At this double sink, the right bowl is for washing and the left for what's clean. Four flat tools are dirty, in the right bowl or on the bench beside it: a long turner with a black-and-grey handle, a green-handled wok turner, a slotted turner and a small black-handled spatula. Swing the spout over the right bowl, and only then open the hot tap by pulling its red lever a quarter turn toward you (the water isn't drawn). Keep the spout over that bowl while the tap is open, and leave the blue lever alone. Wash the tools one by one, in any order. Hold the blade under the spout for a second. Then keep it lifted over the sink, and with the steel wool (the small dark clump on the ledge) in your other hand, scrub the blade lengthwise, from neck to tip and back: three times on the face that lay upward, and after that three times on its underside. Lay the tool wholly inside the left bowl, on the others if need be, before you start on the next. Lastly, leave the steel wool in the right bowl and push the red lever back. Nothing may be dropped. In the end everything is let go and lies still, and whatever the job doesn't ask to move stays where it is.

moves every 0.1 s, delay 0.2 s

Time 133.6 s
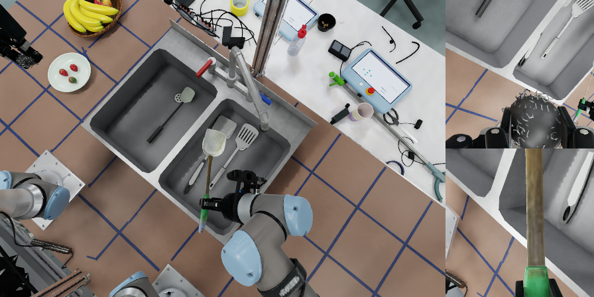C580 R483674236437578504577563489022 L396610314542585468590458506039

R498501502499501485490
R498501502499501485490
R498501502500501486490
R498501502500501486490
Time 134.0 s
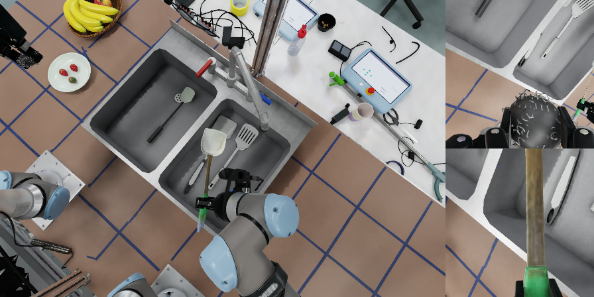C580 R482674236449586504585551488022 L396610315542585468590458506039

R498501502500501486490
R498501502499501486490
R498501502499501485490
R498501502499501486490
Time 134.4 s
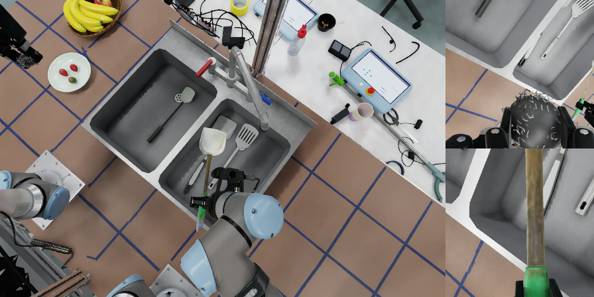C580 R482674236458591504590542487022 L396610315542585468590458506039

R498501502499500490490
R499501502500500493490
R499500501500500496490
hold
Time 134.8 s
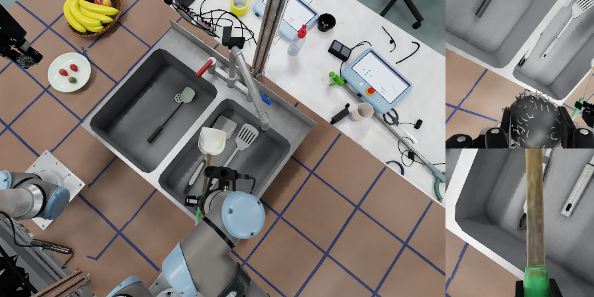C580 R482674237469595503594531486022 L396610315542585468590458506039

hold
hold
hold
hold
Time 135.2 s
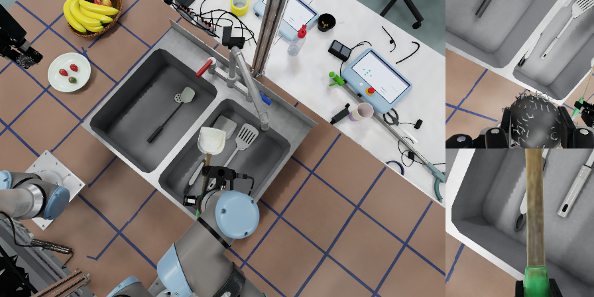C580 R481674237471596503595529486022 L396610315542585468590458506039

hold
R500501502
R498502508499501500490
R496504517497503499490
R492506529496505498490
R488509542494507496490
R481512554493508494490
R474516565493510493490
R464520575493512492490
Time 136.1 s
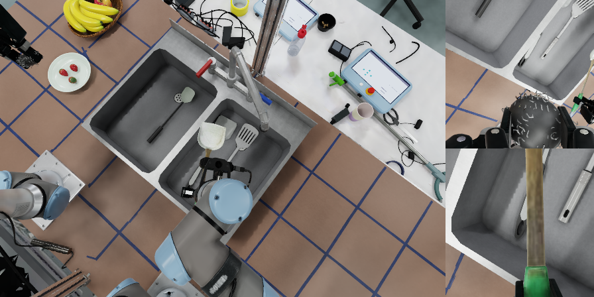C580 R480676243473596501595527482022 L396610315542585468590458506039

R454525583493513491490
R442529588493514490490
R430534591494515490490
R419538591495516489490
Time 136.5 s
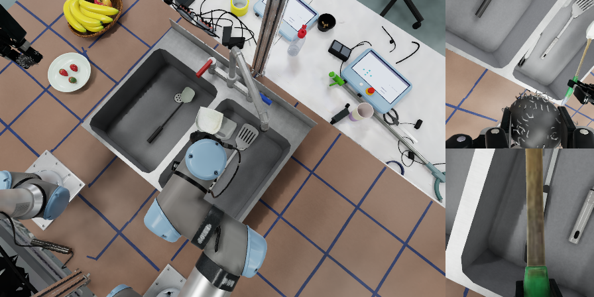C580 R470681263480598497594518470022 L396610315542585468590458506039

R434530570497512492490
R427533567498513492490
R420535563499513492490
R409540563500514492490
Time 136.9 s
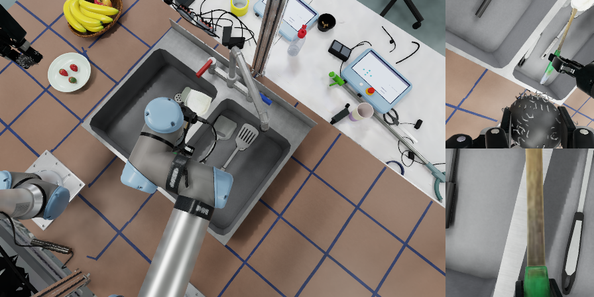C580 R455688281487599495591510460022 L396610315542585468590458506039

R401543561501514492490
R399543555502513492490
R403541547502512493490
R412537537503511494490
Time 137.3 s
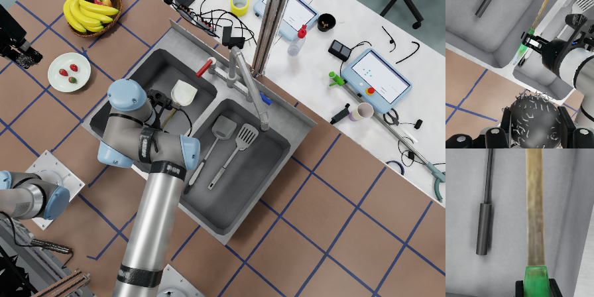C580 R435697296493600495587504450022 L396610315542585468590458506039

R426531528502509495490
R445523519502507497490
R465516512501504498490
R480510507
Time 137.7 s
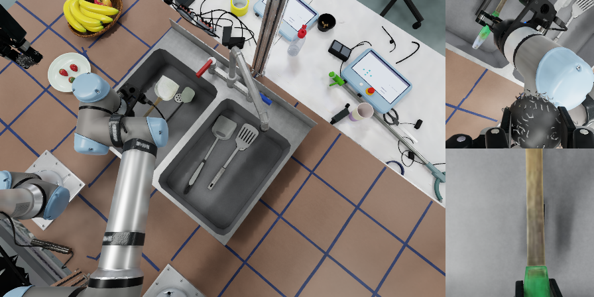C580 R414705306498600498582500442022 L396610315542585468590458506039

R490505504
R495503502
R498502501
hold
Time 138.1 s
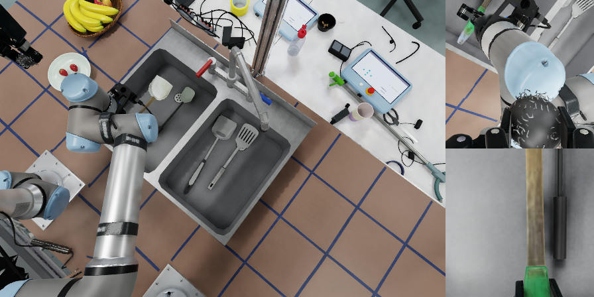C580 R407708308499600499580500440022 L396610315542585468590458506039

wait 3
R500507501
R500513501
R500518501
R500522500
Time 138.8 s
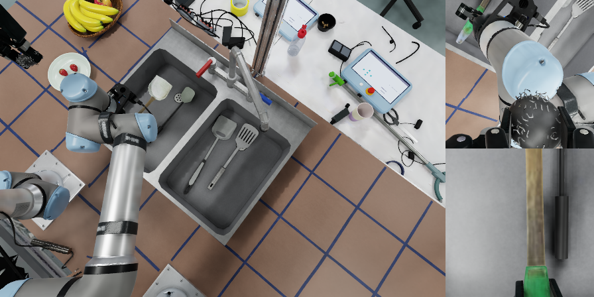C580 R407709308500600499580500440022 L396610314542585468590458506039

R500524500
R500525499
R501525499
R501521499
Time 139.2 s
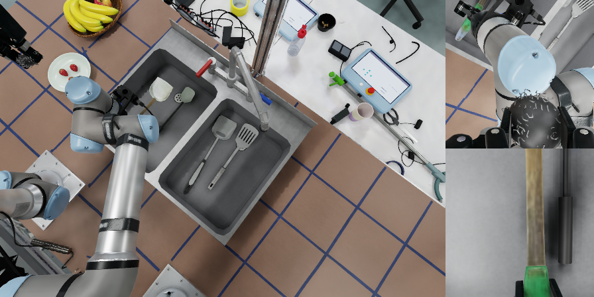C580 R407713308500600499580500440022 L396610314542585468590458506039

R501521500
R501521500
R501523500
R501524500
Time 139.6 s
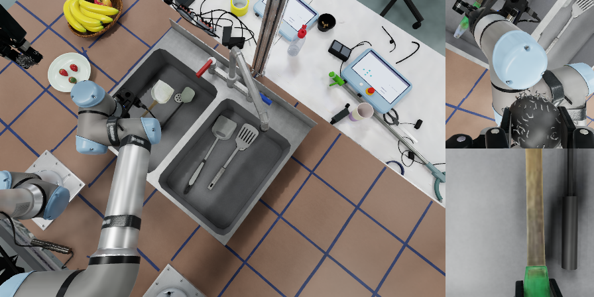C580 R407719308500600499580500440022 L396610314542585468590458506039

R501525500
R501525500
R501524499501500500490
R501521499
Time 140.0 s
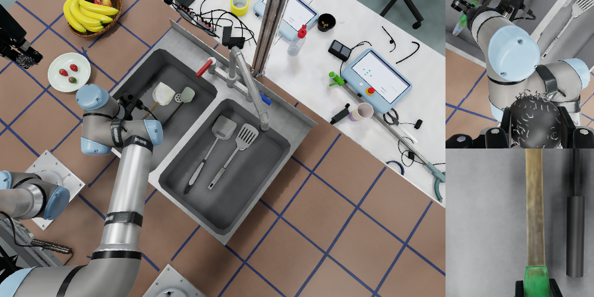C580 R407724308500600499580500440022 L396610314542585468590458506039

R501519499
R501518500
R501517500
R501516500
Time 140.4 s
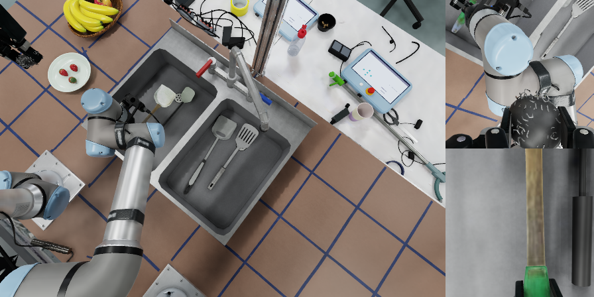C580 R407730308500600500580500440022 L396610314542585468590458506039

R501515500
R501514499
R502512499
R502511499
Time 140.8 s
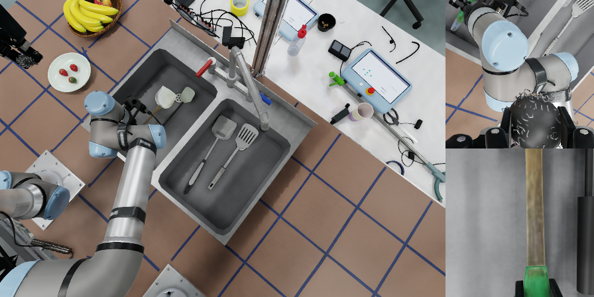C580 R407733308500600500580500440022 L396610314542585468590458506039

R502510500
R501509500
R501509500
R501508500
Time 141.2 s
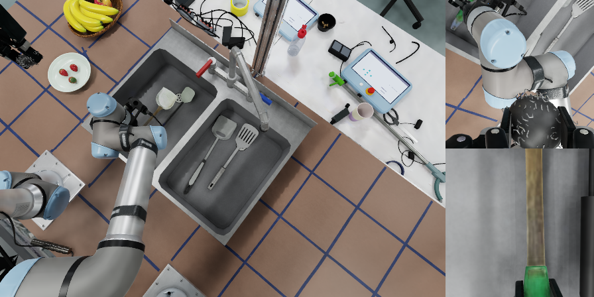C580 R407736308500600500580500440022 L396610314542585468590458506039

R501507500
R501506499
R501506499
R501505499
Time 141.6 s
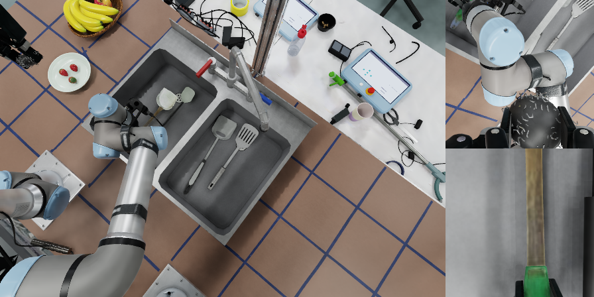C580 R407738308500600500580500440022 L396610314542585468590458506039

R501505499
R501505500
R501505500
R501505500
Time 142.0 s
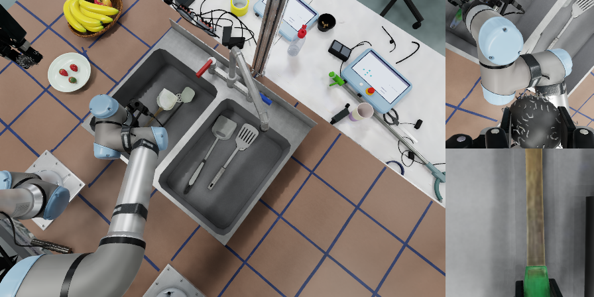C580 R407739308500600500580500440022 L396610314542585468590458506039

R501505500
R501505499
R501505499
R501505499500499499490
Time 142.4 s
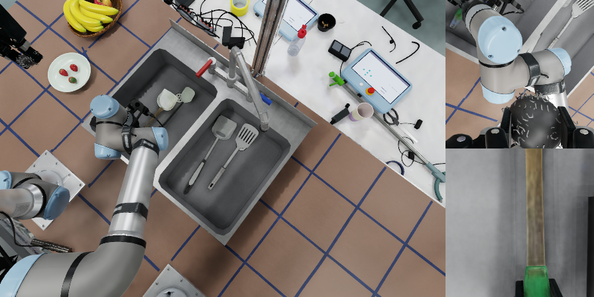C580 R407740308500600500580500440022 L396610314542585468590458506039

R501504500
R501502500
hold
hold
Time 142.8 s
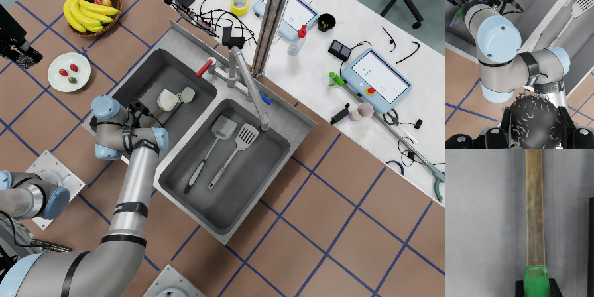C580 R407741308500600500580500440022 L396610314542585468590458506039

hold
hold
R500500500500500500516
R500499500500500500516
R500499500500500500516
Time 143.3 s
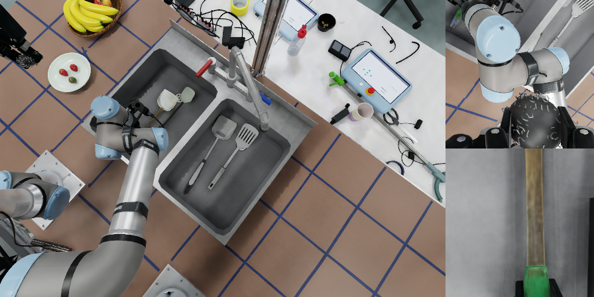C580 R407741308500600500581500441022 L396610314542585468590458506039

R500499500500500500516
R500499500500500500514
hold
R500489500
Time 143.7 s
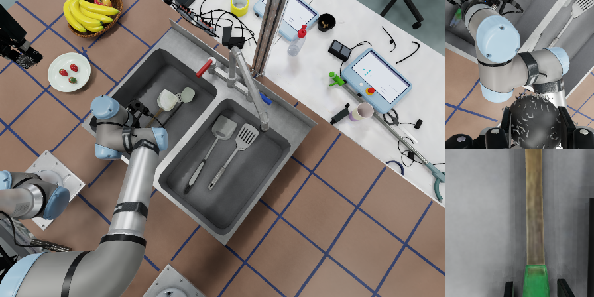C580 R407741308500600500581499441038 L396610314542585468590458506039

R500479500
R509460496
R517443492
R525431488500499500500
R531424485500498500500
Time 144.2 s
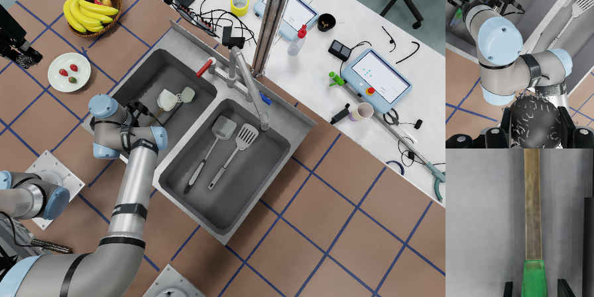C580 R407737308500600499581499441038 L396610314542585468590458506039

R534421483
R536420482500497500500
R542425479500496500500
R548429476500496500500
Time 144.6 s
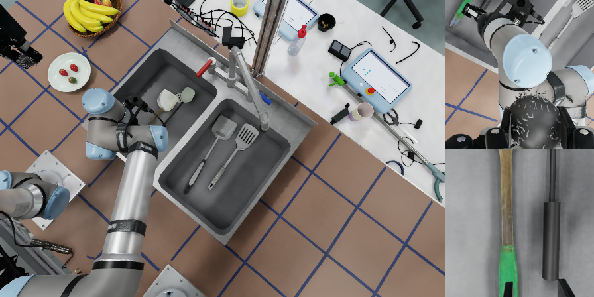C580 R414720304501600499582499442038 L396610314542585468590458506039

R555437472500496501500
R561443469500496501500
R564448466500496501500
R566451465500496500500
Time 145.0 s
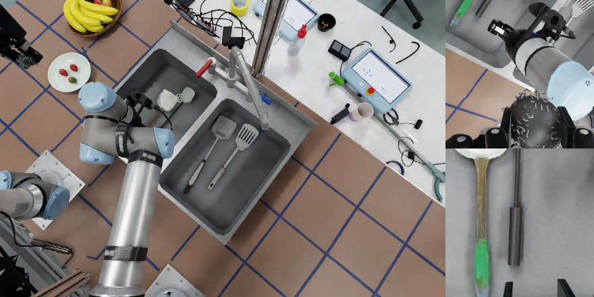C580 R425702299500600499583499445038 L396610314542585468590458506039

R567452465500496500500
R567453465500497500500
R552464473
R536476481
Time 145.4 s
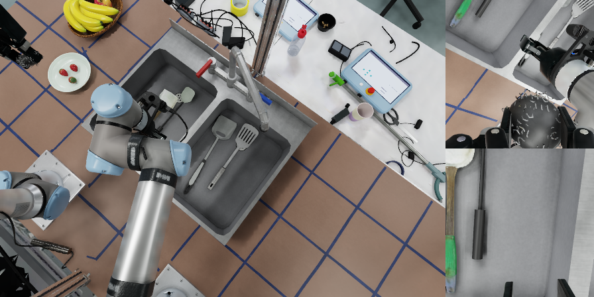C580 R442689290500600499586500448038 L396610314542585468590458506039

R520486488
R510493494
R505497497
R503499498
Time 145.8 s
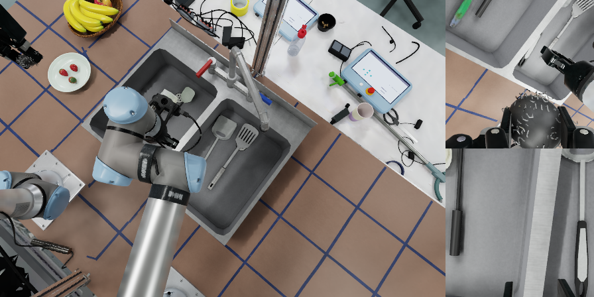C580 R450683286500600499586500449038 L396610314542585468590458506039

R502499499
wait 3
R509511498
R530540493
R554576483
R573606470
